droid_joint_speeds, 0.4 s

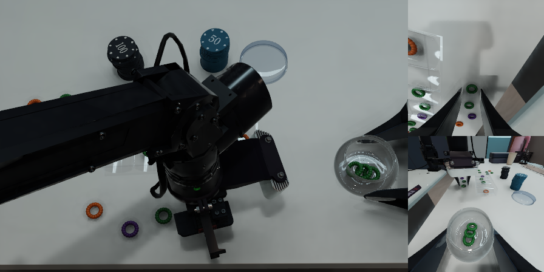R joints -2 111 52 -35 -69 -97, 291 -156 25, 1 94 -35, 100 -1 0, 74. L joints -46 110 77 -56 -2 30, 247 57 17, -1 1 -100, -97 -25 0, 34. Camera 5 3 685, 45 6 -89, 0 -100 -7

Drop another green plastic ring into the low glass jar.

[0.00, 0.00, 0.00, 0.00, 0.00, 0.00, 0.63, 0.00, 0.01, -0.02, 0.03, 0.00, 0.00, 0.66]
